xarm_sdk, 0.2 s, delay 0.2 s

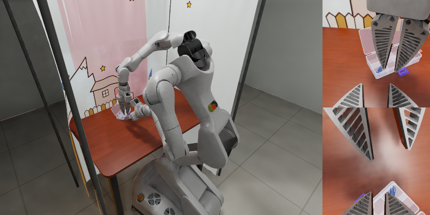R 494 -15 46, 3 3 -100, 41 91 4, 17. L 420 27 68, 78 -10 -62, -12 -99 0, 37. Base. Camera -451 792 923, 50 -66 -56, -80 -60 0
right.set_servo_cartesian([493.6, -14.8, 46.0, 177.6, 0.9, 155.9])
right.set_gripper_position(124)
left.set_servo_cartesian([419.7, 27.4, 67.7, -180.0, -52.0, -7.1])
left.set_gripper_position(263)
base.move(0.0, 0.0, 0.0)

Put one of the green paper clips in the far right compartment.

right.set_servo_cartesian([487.0, -69.4, 42.8, 179.1, 2.1, 193.6])
right.set_gripper_position(137)
left.set_servo_cartesian([419.8, 27.4, 67.8, -180.0, -52.0, -7.0])
left.set_gripper_position(271)
